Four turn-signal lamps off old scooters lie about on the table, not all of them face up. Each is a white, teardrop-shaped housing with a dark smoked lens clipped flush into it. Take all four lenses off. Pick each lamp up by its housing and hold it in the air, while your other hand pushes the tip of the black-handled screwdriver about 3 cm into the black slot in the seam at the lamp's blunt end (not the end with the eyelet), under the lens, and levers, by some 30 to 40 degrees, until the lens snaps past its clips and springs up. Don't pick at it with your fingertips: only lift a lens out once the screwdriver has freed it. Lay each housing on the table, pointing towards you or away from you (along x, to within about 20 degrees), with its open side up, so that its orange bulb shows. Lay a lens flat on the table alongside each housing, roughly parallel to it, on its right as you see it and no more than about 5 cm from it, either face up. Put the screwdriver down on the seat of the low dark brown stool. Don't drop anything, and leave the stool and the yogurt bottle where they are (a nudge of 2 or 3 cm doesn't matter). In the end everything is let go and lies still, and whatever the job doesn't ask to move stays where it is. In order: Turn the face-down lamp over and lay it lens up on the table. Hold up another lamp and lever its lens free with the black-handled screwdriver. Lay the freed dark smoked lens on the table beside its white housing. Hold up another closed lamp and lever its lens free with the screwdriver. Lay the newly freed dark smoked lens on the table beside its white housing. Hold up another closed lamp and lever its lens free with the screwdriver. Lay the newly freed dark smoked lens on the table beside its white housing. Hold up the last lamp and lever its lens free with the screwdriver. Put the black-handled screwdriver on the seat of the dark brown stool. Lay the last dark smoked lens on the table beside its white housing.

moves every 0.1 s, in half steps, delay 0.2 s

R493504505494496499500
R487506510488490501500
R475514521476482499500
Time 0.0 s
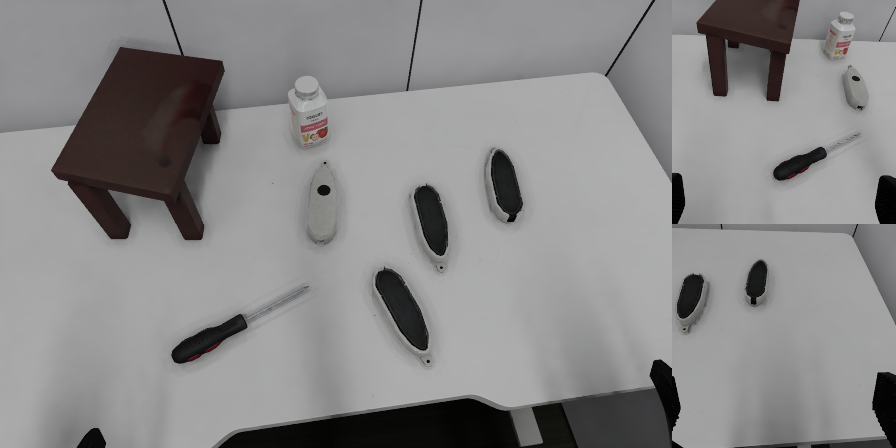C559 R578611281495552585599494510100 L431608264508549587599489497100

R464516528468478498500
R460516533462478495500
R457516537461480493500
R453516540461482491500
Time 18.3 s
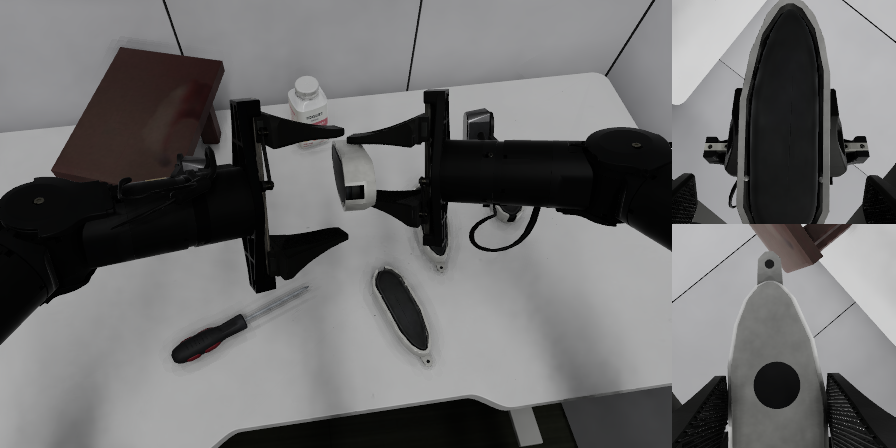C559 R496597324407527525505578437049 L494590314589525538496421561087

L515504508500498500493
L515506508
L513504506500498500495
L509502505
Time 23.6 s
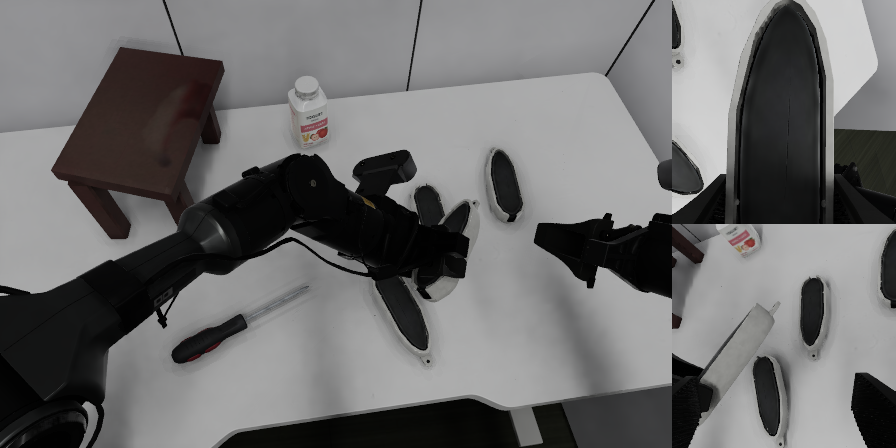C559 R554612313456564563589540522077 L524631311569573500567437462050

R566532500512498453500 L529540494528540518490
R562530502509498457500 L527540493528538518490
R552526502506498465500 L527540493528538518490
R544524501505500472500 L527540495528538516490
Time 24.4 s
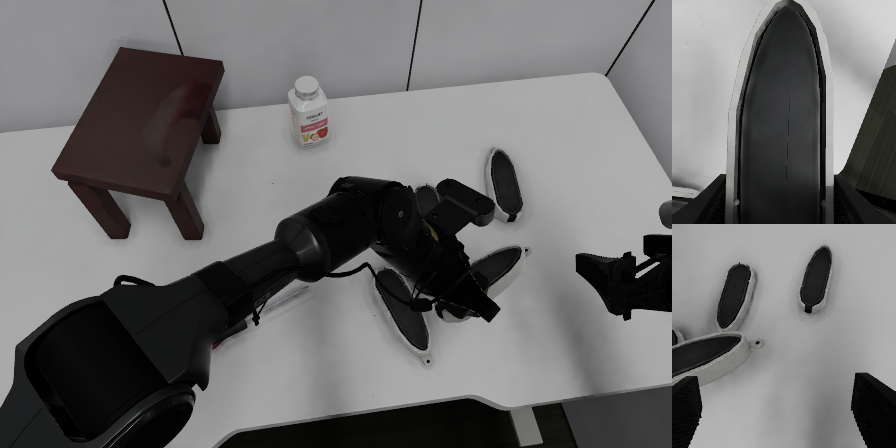C559 R567617312475570567595505530077 L534646310552585497550466420050

R515512506501504494500 L529542496528538516490
R513512506500504496500 L531542496528538516490
R513512506500504496500 L531542496528538516490
R513512506500504496500 L531544498528538516490
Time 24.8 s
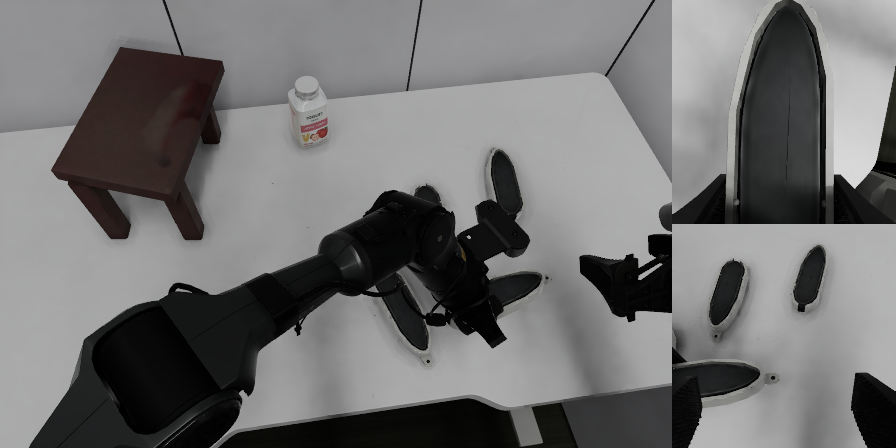C559 R567617312476570568595503531077 L539653309544590499533483407050

R513512506500506496500 L529542497523532513490
R513510506500506496500 L524538499517524510490
R513510506500506496500 L518530500513516508490
R513510506 L514524502508510503490
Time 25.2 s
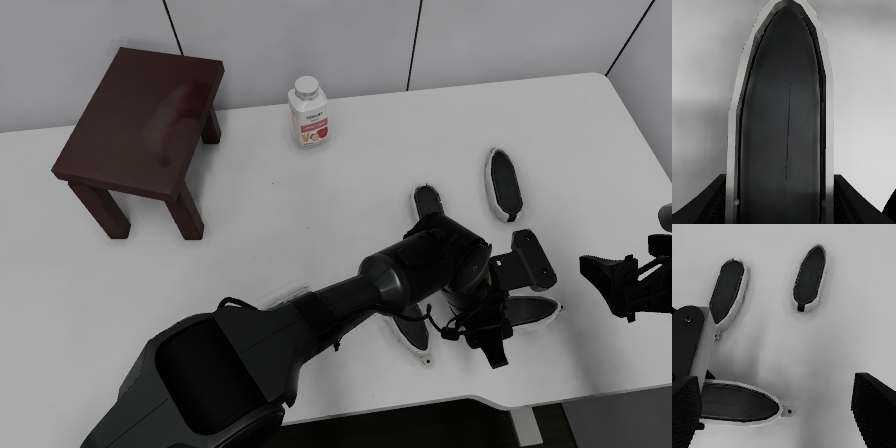C559 R568617312477570568595502531077 L544663308537593503515497401050

R511510505 L510520501506504501490
R511510505 L510514503
R511510505 L509510505
R511510505 L509510505
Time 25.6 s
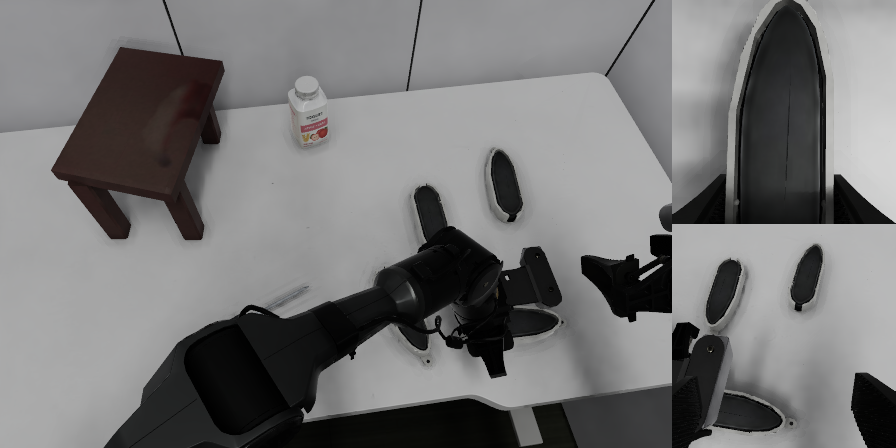C559 R568617312477570568595502530077 L545667307535594503512499401050

R511510505 L507510505
R511510505 L507510505
R511510505 L505506505
R511510505 L505502505
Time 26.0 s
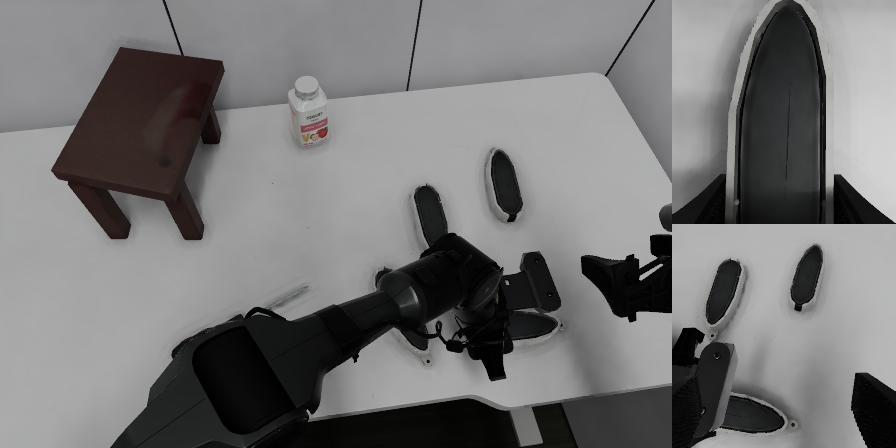C559 R568617312477570568595502530077 L546669307535593504512499401050

R510510503 L503498504
R506506503 L502498502502500498525
R504504500 L504496502502500498525
L502496502502500498517
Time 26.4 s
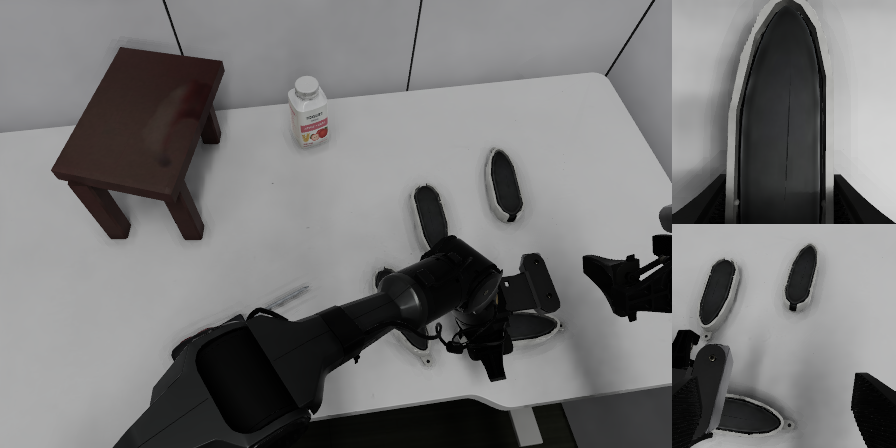C559 R569618312479570569596500529077 L546670308536593504512500401064

L502496502
L502496502
L502496502
L502496502
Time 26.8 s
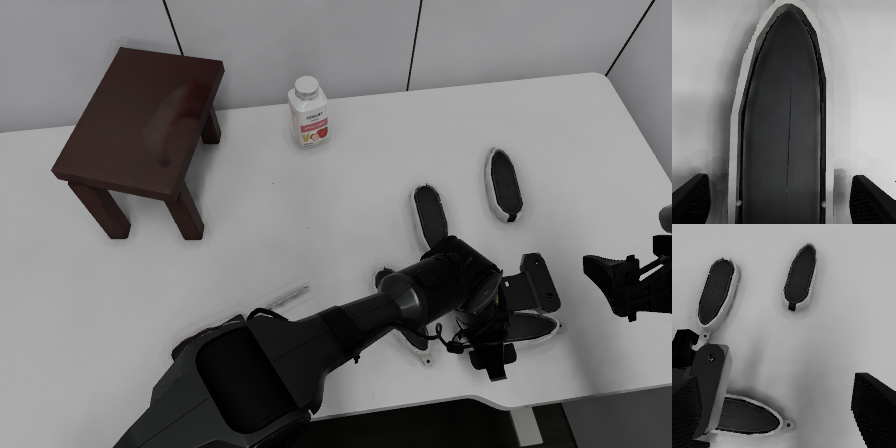C559 R569618312479570569596500529077 L546670308536593504512500401073

L502496502
hold
hold
hold
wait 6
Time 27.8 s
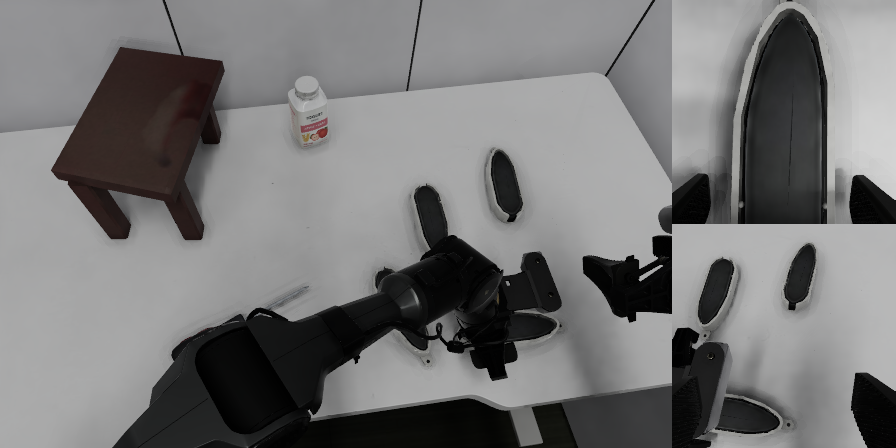C559 R569618312479570569596500529077 L546669308536593505512500401073

L490482499
L480462498
L458450497498500502500
L438448494496500503500
L426454493493500507500
R492506501496496501500 L414470493489498507500
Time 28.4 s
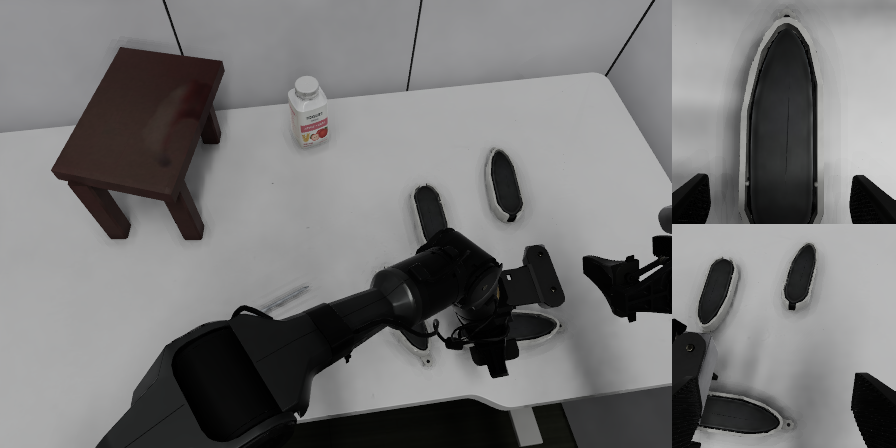C559 R569618312479570569596500529077 L543661307538592506511502401073

R484512502492494503500 L408484491487496506500
R475514503490492503500 L405492488487496506500
R477512503492494503500 L435498492491498505500
R467520504486492502500 L436500494492496503500
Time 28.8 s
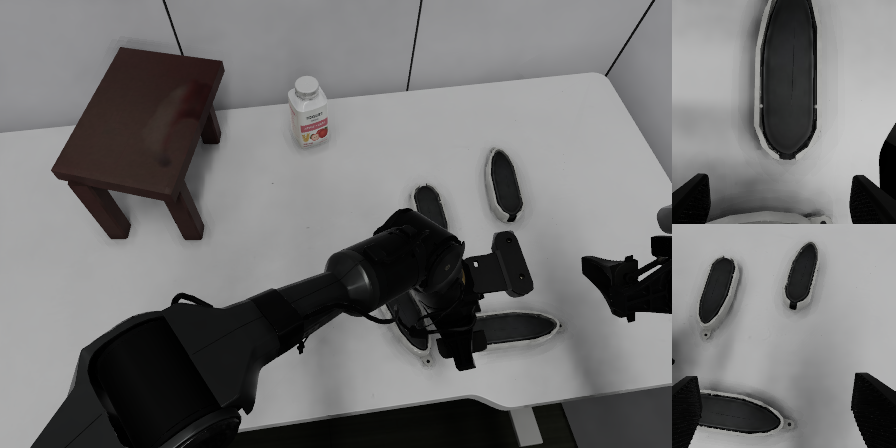C559 R568619312477571567595502530077 L529655306535594503512499401073

R457526507482488502500 L428502493492494501500
R446534509477486503500 L412502491492494501500
R463522509484490502500 L436502496494494499500
R459522509484492500500 L436502498496492500494
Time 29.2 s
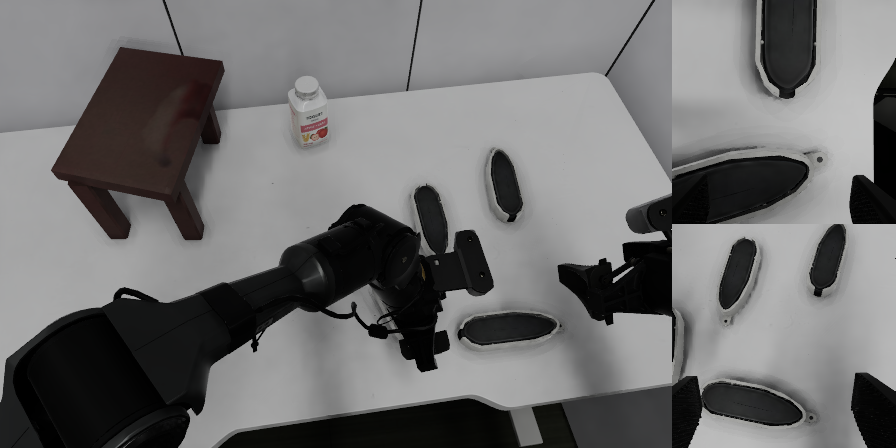C559 R561625312472578557593507536077 L516654305533594501514496401073

R448528510480490498500 L430504495494492499494
R438536510476488495500 L416504492494490499500
R456526511482492496500 L436504496494492499500
R452528510485492494500 L436504496496490498500
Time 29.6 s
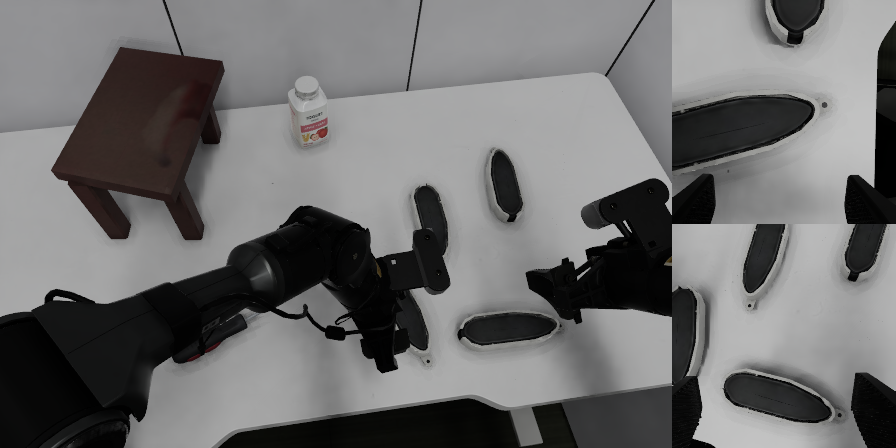C559 R554629313470583547591510540077 L506653305534594500517494402068

R442534511483492492500 L428502495496488498500
R432540512481490492500 L416502492496486498500
R450528510487494494500 L438504496496488498500
R448528510489496493500 L438504494498488498500
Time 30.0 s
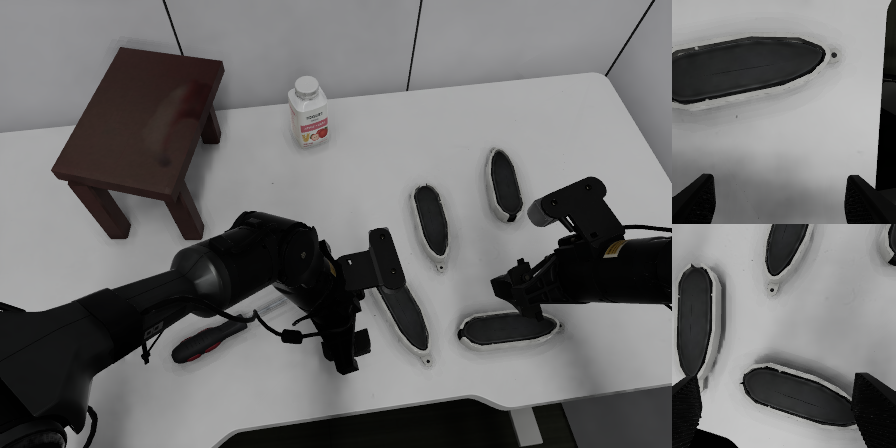C559 R546636313472589536590511542077 L495653304534594502522494403068

R442534511489496491500 L428504493500484496500
R430542511485496488500 L414504491500482496500
R450530510491496491500 L436504494498486498500
R451528508493498491500 L438504494498486498494
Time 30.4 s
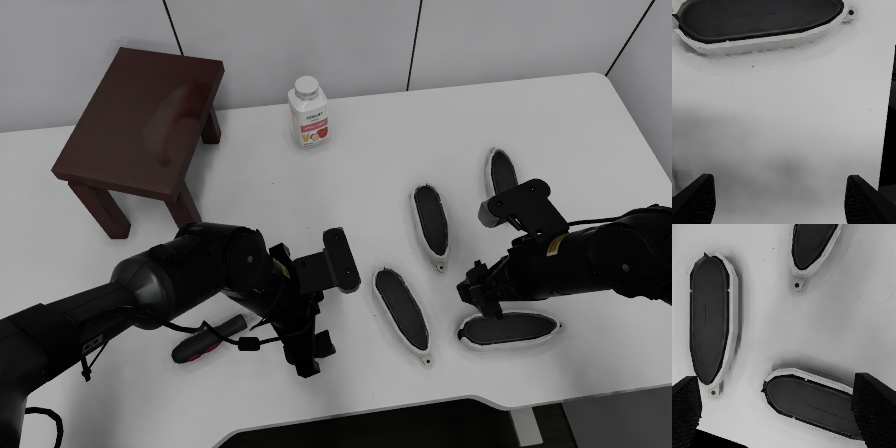C559 R537642314476593528589510544077 L483652303536593506529495404068

R444532509495498491500 L430504493500482496494
R434540510495500489500 L416504492502480496500
R451528508497500492500 L438506494500484498500
R457524509499500494500 L438506494500484498500
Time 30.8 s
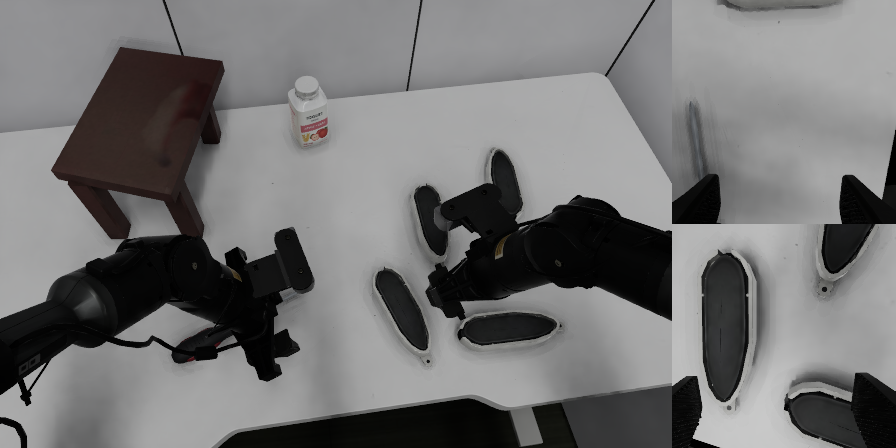C559 R529647315481595524589507544077 L472652303536593511537496407062

R455524508499500494500 L430508493502482498500
R449530508499500492500 L416508492504478497500
R453528506499500494500 L419512490502482498500
R461524505501500494500 L429514491502486498500
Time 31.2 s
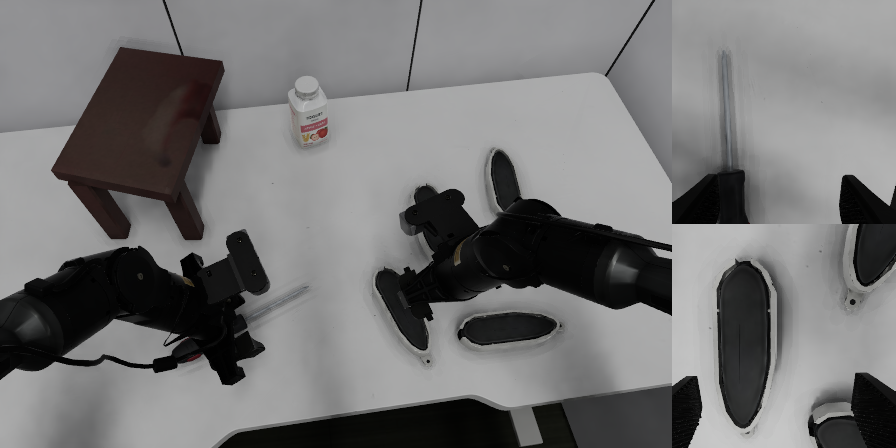C559 R521653316485596523590504543077 L459652302535592518546499411062

R467518506 L443516491500488498500
R473512505 L459514493498492498500
R479508503 L467514492498494498500
R484506502 L473514493
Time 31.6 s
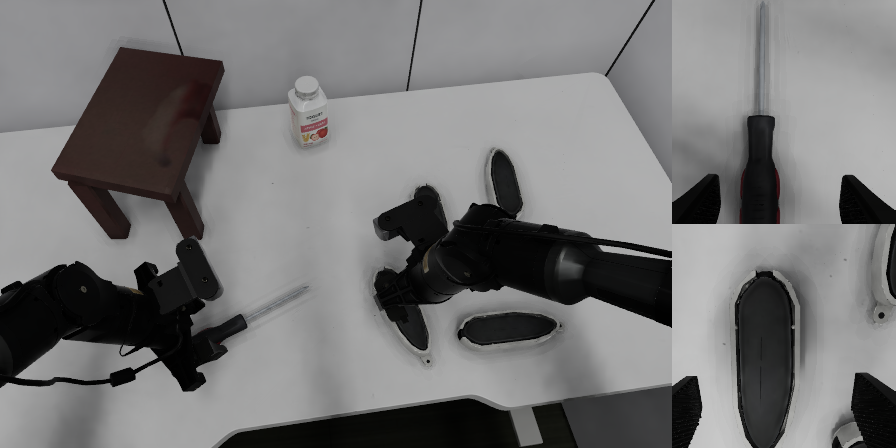C559 R518655317487596523590502543077 L450653302534591522551501414062

R486506502500500498500 L477514491
R488504502 L481514492
R488504501 L483514492494498497500
R490502501 L487514490494498497500
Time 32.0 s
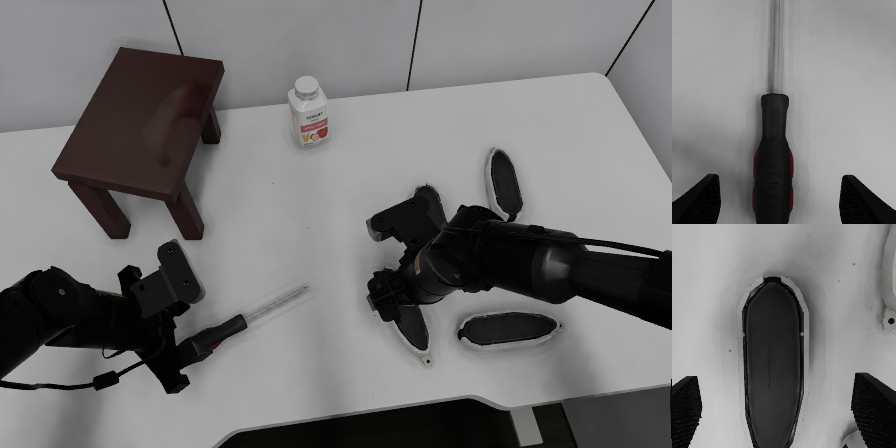C559 R516656317487596523591502542077 L446654302534591523551502414062

R492502499 L489514491494498497500
R494502499 L489518489492498497500
R494502499 L491516489492498497500
R494502499 L496516487492496497500
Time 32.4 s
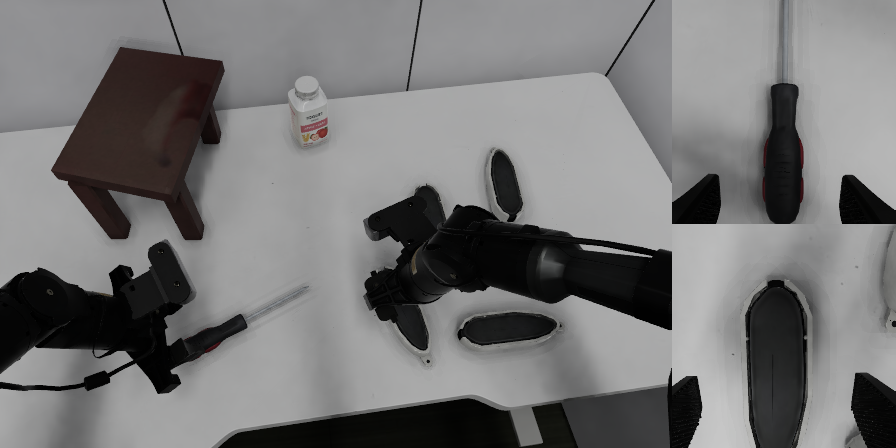C559 R516656318487596523591502542077 L443654302534591524551504414062

R494502499 L499514488492496497500
R494502499 L501514488493498495500
R494502499 L501512490493498495500
R496502500 L501512490492498497500
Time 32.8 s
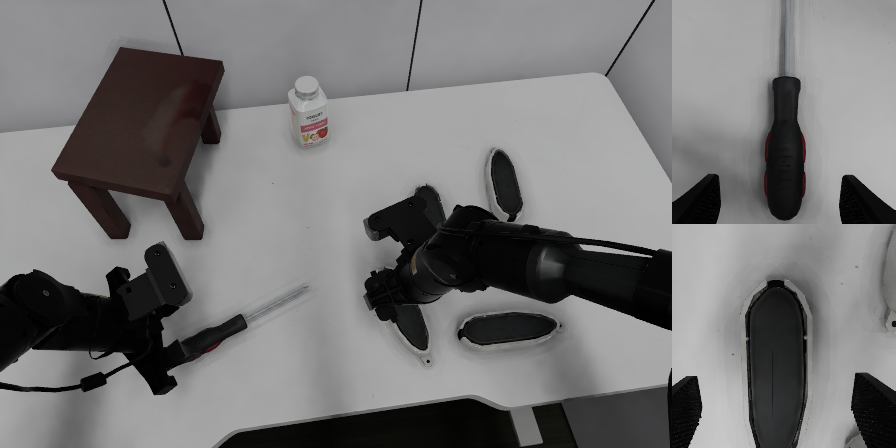C559 R515656318487596523591502542077 L443655302534591524551503414062

L501512488492496497500
L501512488492498497500
L501512488492498497500
L501512488492498497500
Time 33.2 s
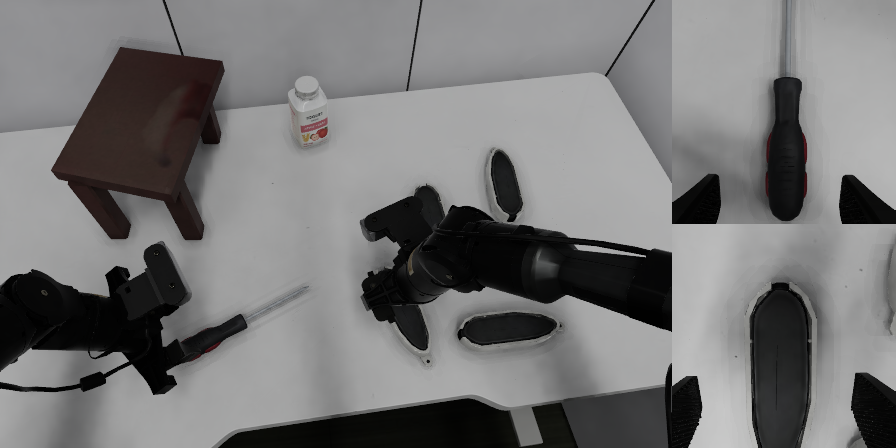C559 R515657318487596523590501543077 L443655302534591524551503414062

L501512488492498497500
L501512488492498497500
L501512488492498497500
L501510492492498497500
L501506494
L502502496
L502500496
L502500496
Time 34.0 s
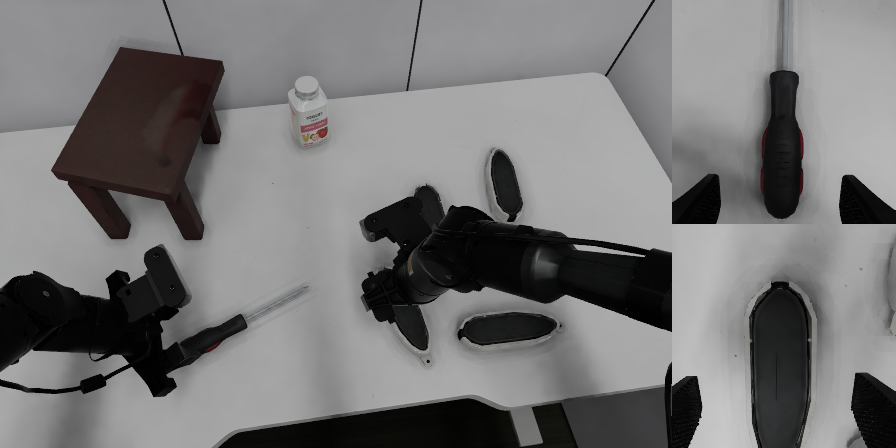C559 R515657318488597523590501543077 L442656301534591522552502415062

L502500496
L502500496
L502500496
hold
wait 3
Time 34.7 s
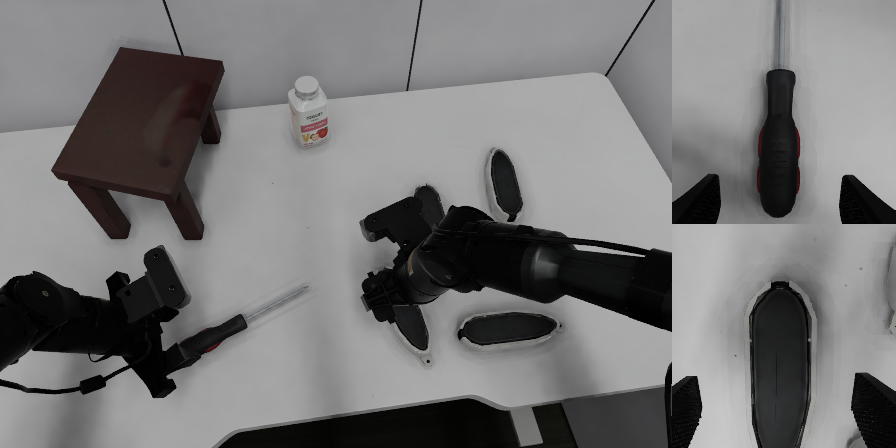C559 R515657318488597523590501543077 L443656301535591521552500415062

hold
R500514504 L503514506
R497530510 L507530509
R494542513 L508544513
R494546515 L508546513504502502500
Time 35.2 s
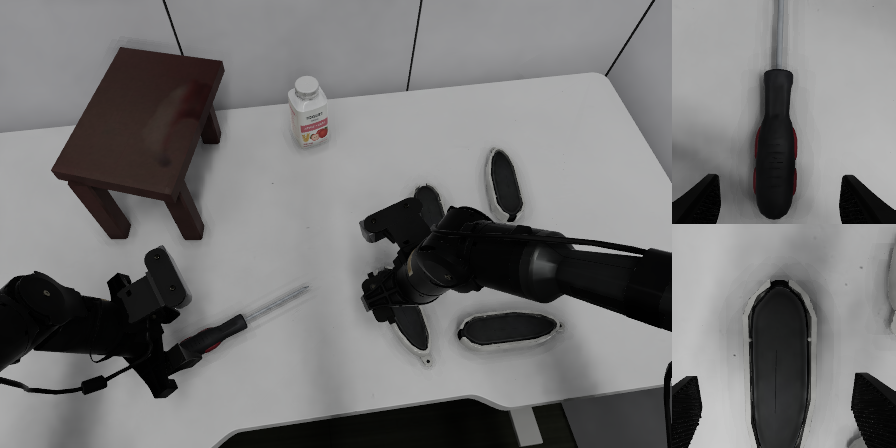C559 R515659318489597522590501543077 L443659301536591520553497415062

R494540513 L507542509504504502500
R499530510 L505530507504504502500
R503526508 L504526502
R505524505 L504524502
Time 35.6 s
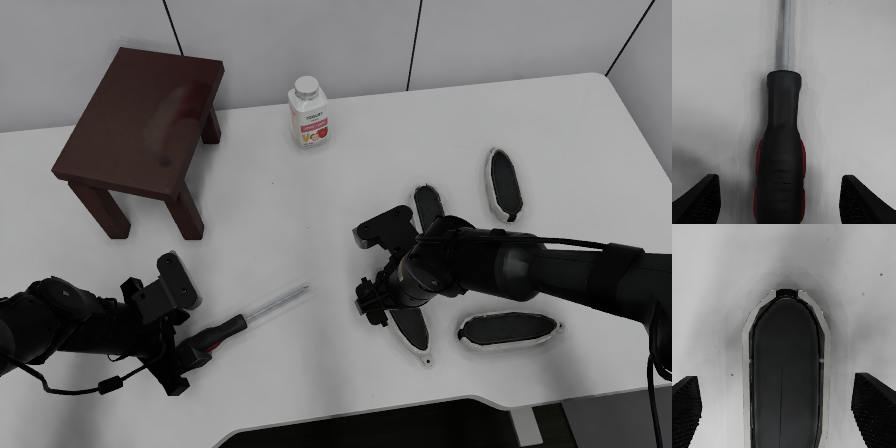C559 R513665319488597523590501544077 L444665303536591520553498415062

R505524505 L502524500
R505522505 L502522500
R505520505 L502518500
R506518503 L502518498
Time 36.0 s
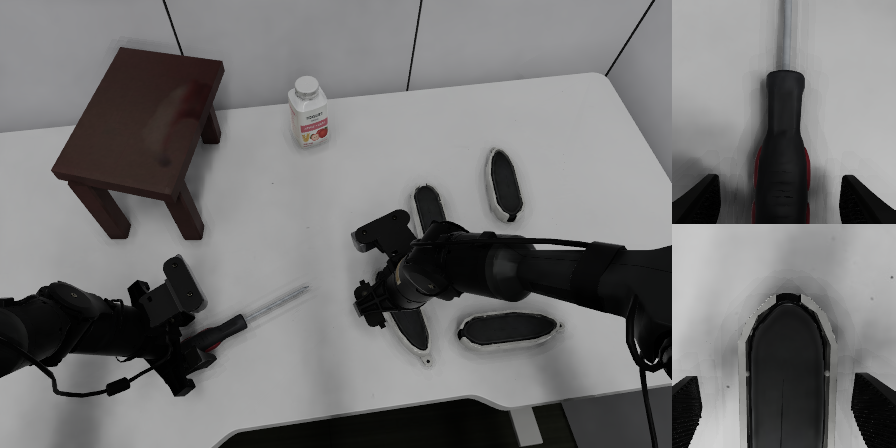C559 R513668320488597523590501544077 L445668303537591521553498415062

R506518503 L502518498501504504500
R506514503 L500514498501504504500
R506510503 L500508498
R506506501502500500460 L499504496501502504460
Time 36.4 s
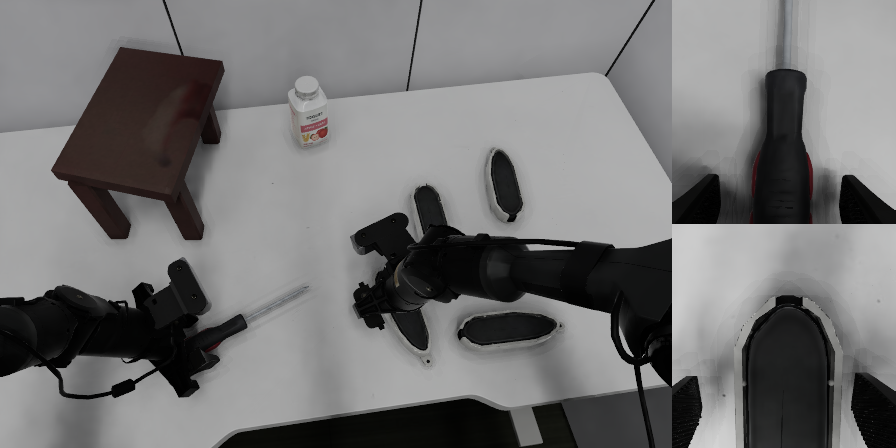C559 R513670320488597523590501544077 L445670304536591521553498415062

R506506501502500500460 L499504496501502504460
R506506501500500502472 L499504496501502504470
R504504499500500502487 L498504498502504502487
R504504500500502502487 L498504498502504502486
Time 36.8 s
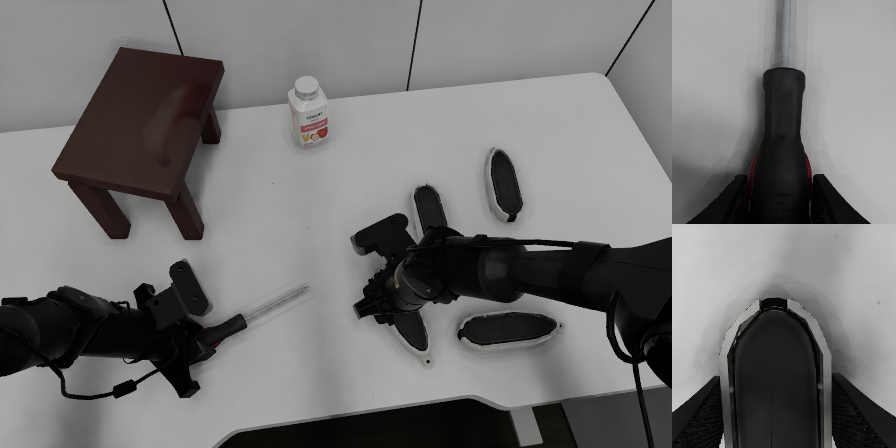C559 R513670320488596523590500544050 L445670304536591521553498415032

R504504499500502502487 L498502498502502502486
R504504499 L499502496
R506504501 L499504496
R504504499 L499504496
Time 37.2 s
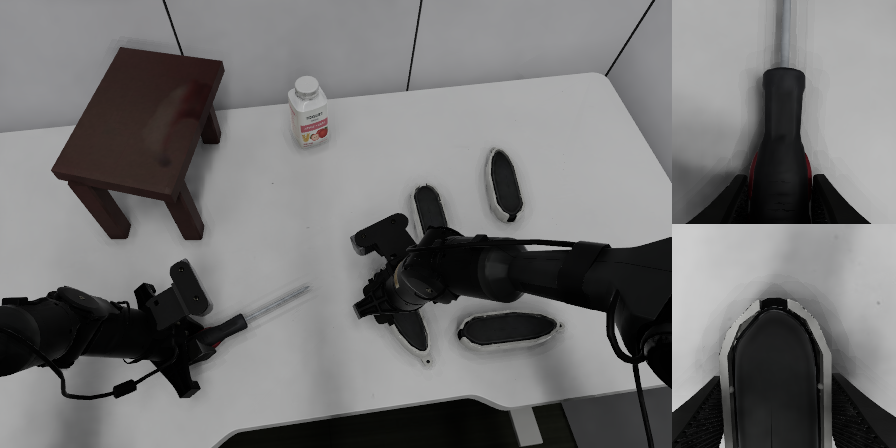C559 R513670320488596523590500544050 L446670304536591521552499415032

R504504499 L498502498
R504504499 L498504498
R504504499 L498504498
R504504499 L496502498
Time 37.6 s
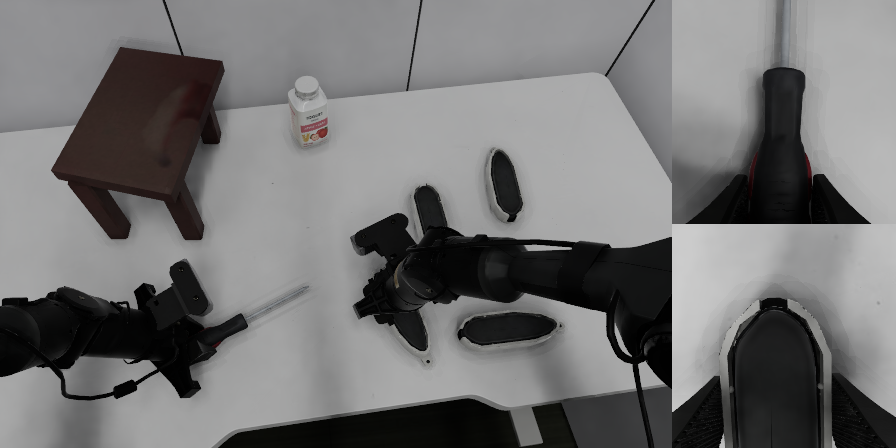C559 R513670320488596524590500544050 L446670304536591521553498415032

R504504500 L497502496
R504504500 L498502498
R504504500 L498504498
R504504500 L496504498
R504504499 L496502498
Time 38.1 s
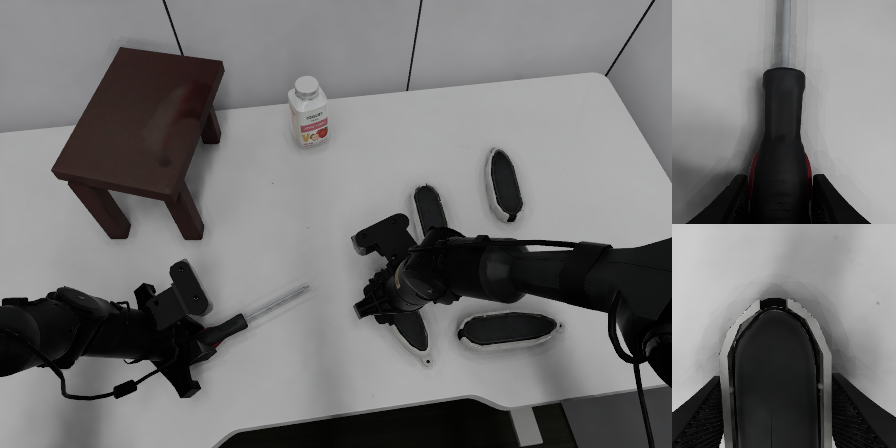C559 R513670320487596524590501544050 L446670304536591521553498415032

R504504499 L498502498
R504504500 L499502496
R504504500 L496502498
R504504499 L498502498
R504504499 L498504498
R504504499 L496504498
R504504500 L497502496
R504504499 L496502498
R504504499 L498504498
R504504499 L498502498
R504504499 L498502498
R504504499 L496502498
R504504500 L496502498
R504482499 L498504498
R506460499 L499504496
R510434497498490498490 L496502498
R508410499499480496490 L496502498
R504416502500478498490 L496504498
R502424502498470500490 L499504496
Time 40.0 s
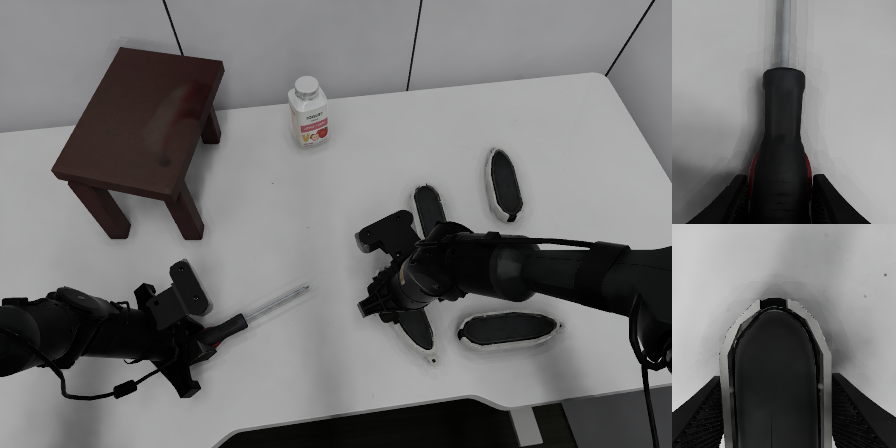C559 R515664320489597522588500547050 L446670304537591521553498415032

R502430500498462502490 L499502496
R504432499498454502490 L498480498
R504434499498452502490 L500458498502502500490
R502442500500456504490 L508432501504506500490
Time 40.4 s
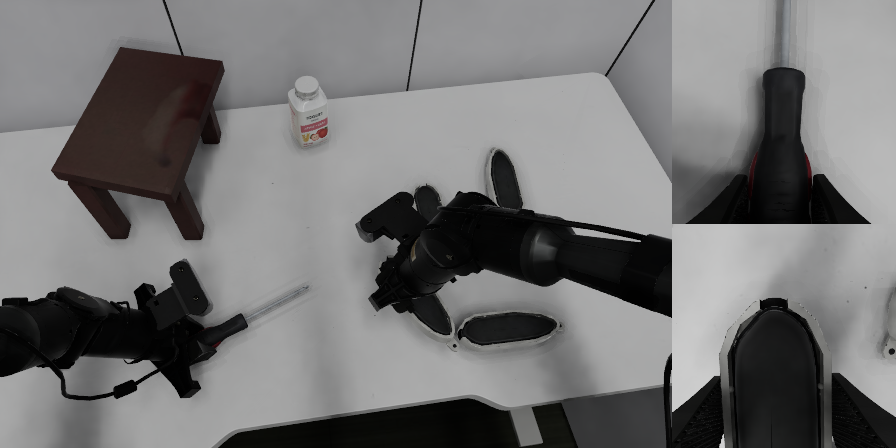C559 R516655319486597517578500563050 L446670304536591521553498415032

R500450500499462506490 L515414506506512501490
R498452500501466506490 L519406508508514503490
R496460500501476506490 L513432506505512505490
R496460500501476506490 L517434506507516507490
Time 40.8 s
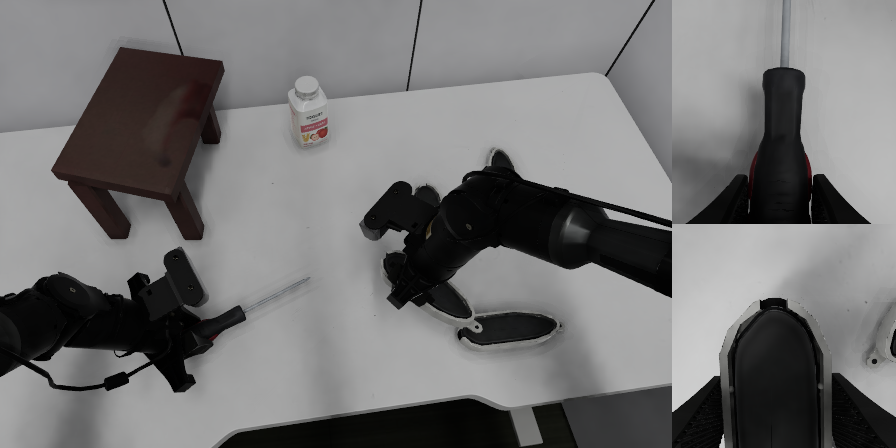C559 R517650319482598511562503579050 L447659304537590521550500414032

R498460502501474508490 L521428509511520509490
R498456502501470508490 L529414512513524512490
R498462502503476508490 L521432509511520509490
R496462500503476508490 L521432509511520509490
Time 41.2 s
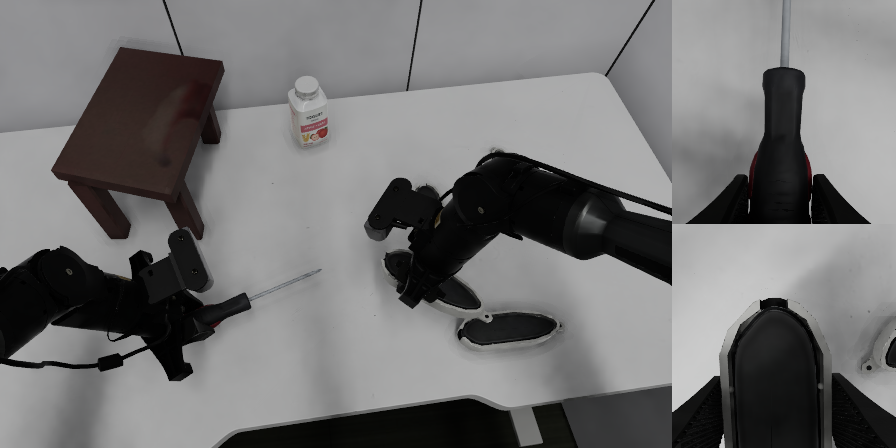C559 R518647319478597508551505586050 L450648305536591521542504409032

R498460500503474508490 L525426511513522512490
R498456498503470510490 L531414514516526514490
R498452498504466513490 L531412514516524516490
R498452498504464513490 L527420513516520516490
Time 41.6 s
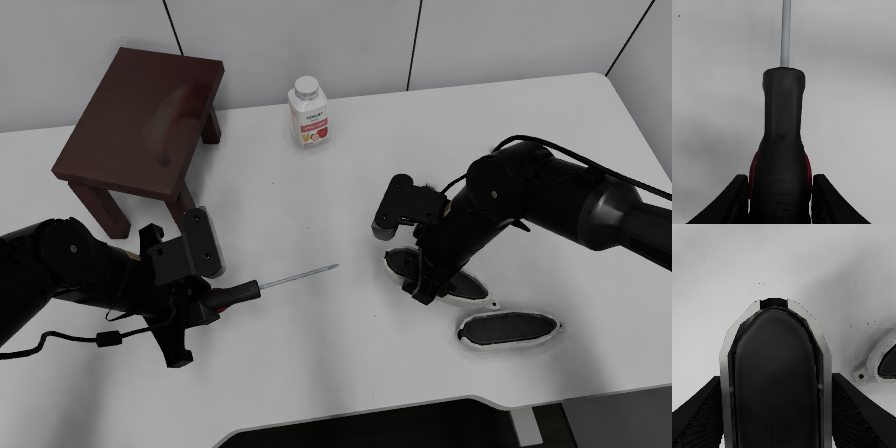C559 R518644319475597505538505592050 L455638307533592520531510405032

R496454500504468513490 L523430511514516514490
R494462499505478511490 L515450508511510509490
R496460498504474513490 L517468510511510509490
R498456498506466515490 L523478513513508510490
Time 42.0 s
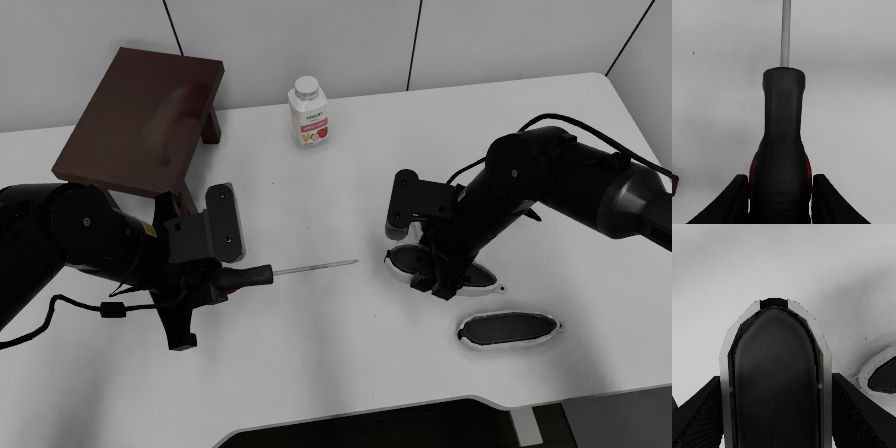C559 R519640319470595501523506597050 L459628308529593521520516403032

R498458498506470513490 L519484512511508507490
R497460496506472515490 L514494514508504503490
R497462496506472515490 L510502513508502501490
R498472498506474515490 L508500513508502501490
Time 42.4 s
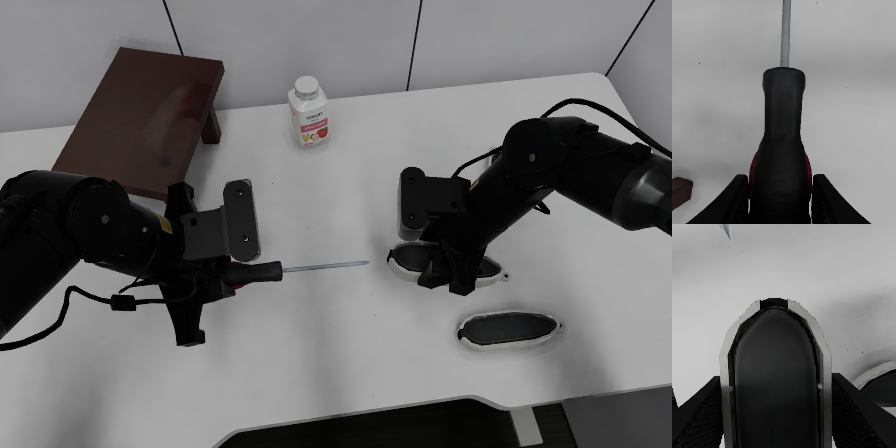C559 R520637319464593497507505600050 L461627308526594522516518403032

R498482498506478513490 L506496513508502499490
R498486498505484511490 L505496511508500499490
R499494496503490506490 L505494511508500501490
R499498496503496504490 L503494510508500501490
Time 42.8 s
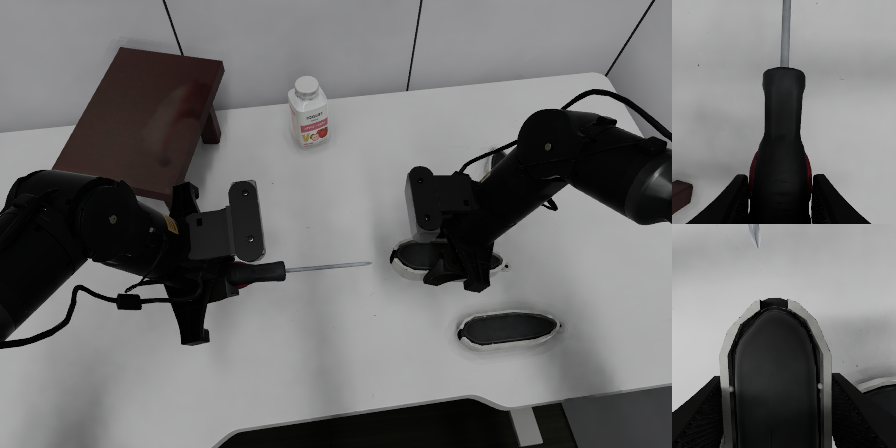C559 R520637319460592496496503600050 L462627309526594522516519403032

R497496496 L503494508506502501490
R494490499501498506490 L503494508506502499490
R494486499501498506490 L503494508506502499490
R494484499501498506490 L503494508508502499490
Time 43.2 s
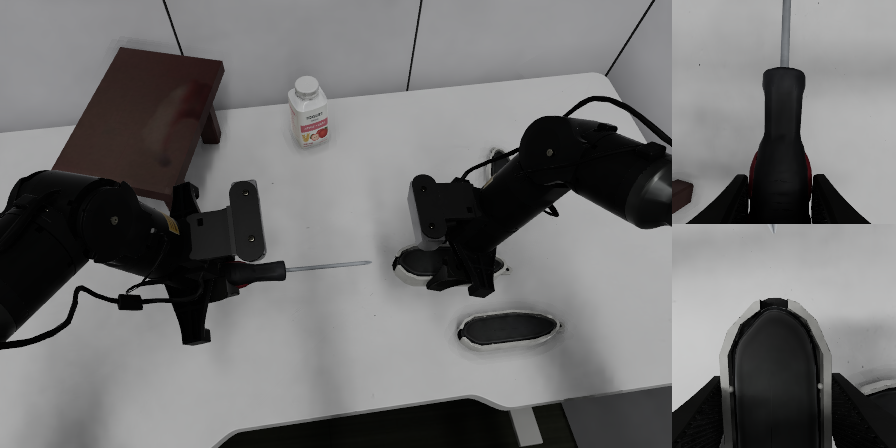C559 R521639318461592495495504600050 L462627309525594523517519403032

R494486499 L505494509506502499490
R494486499 L505494509506502499490
R494486499 L503492508508502499490
R494486499 L503492508508502499490
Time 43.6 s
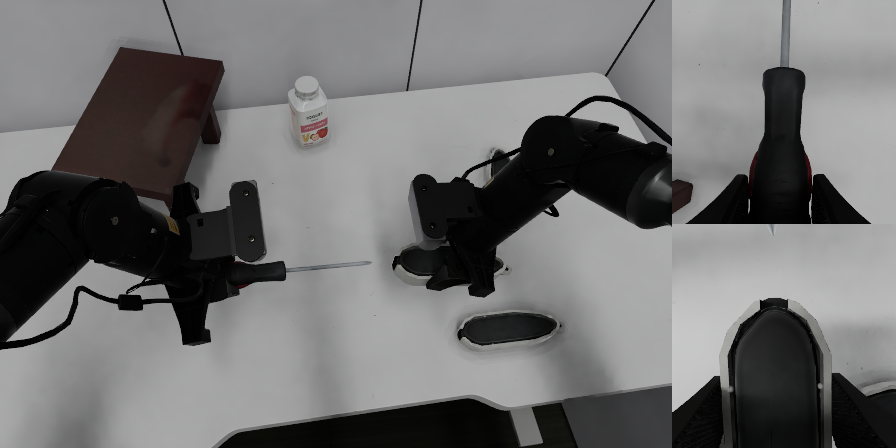C559 R521638318460591495495503600050 L462628309525594523517519403032

R494486499 L503492510506502499490
R494486499 L503492510506502499490
R496488500 L503492508508502499490
R498490502 L505492509508502499490
R498492502 L505492509506502499490
